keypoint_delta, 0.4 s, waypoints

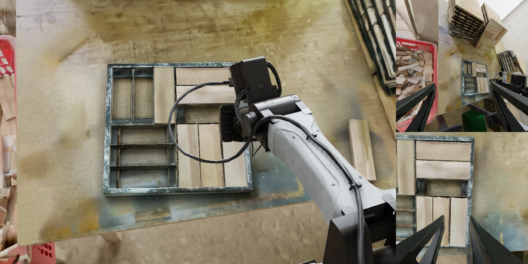R 145 759 338, -4 93 36, 100 2 7, 44. L -316 499 268, 30 64 71, 88 -48 6, 98. Camera 852, 8 92 39, 100 -8 0

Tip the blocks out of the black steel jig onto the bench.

R331506519509466564501463560 L499501502505494498507499504
